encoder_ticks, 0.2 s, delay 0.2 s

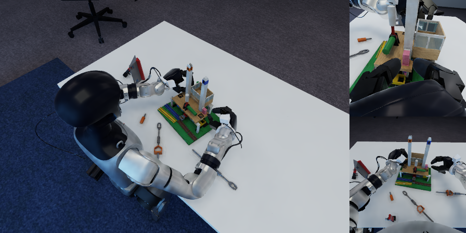R joints -28 -41 14 8 25 25 12, 372 -124 101, 8 96 -26, 100 -6 8, 19, tips -12 71 128, -12 97 125, -49 43 59. L joints -48 29 -50 19 -6 17 30, 430 32 102, 40 -72 -57, 81 -1 59, 12, tips 5 72 124, 7 91 130, 46 40 57. Camera -106 -358 794, 43 39 -81, 67 -74 0
1733,1576,2203,2143,2332,2327,2185,19,-12,71,128,-12,97,125,-49,43,59,1498,2373,1484,2270,1979,2236,2385,12,5,72,124,7,91,130,46,40,57

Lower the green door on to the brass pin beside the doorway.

1733,1576,2203,2143,2332,2327,2185,24,-12,71,128,-12,97,125,-49,43,59,1499,2374,1486,2264,1980,2237,2381,20,5,71,124,7,91,130,46,40,57
